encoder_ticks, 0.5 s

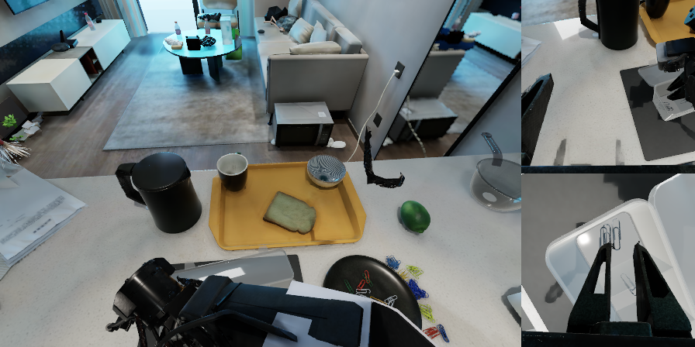R joints 64 155 -128 30 -13 -17, 255 185 68, 17 37 -91, 95 -30 5, 16. L joints 0 1 0 -4 -4 7, 148 322 285, 96 -8 -26, -10 -99 -8, 101. Camera 170 37 573, 68 -1 -74, 0 -100 0
2775,3810,589,2389,1901,1858,16,2049,2063,2051,2004,2002,2125,101

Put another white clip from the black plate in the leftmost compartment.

2750,3559,992,2302,1853,2134,16,2048,2060,2051,2011,2002,2126,101
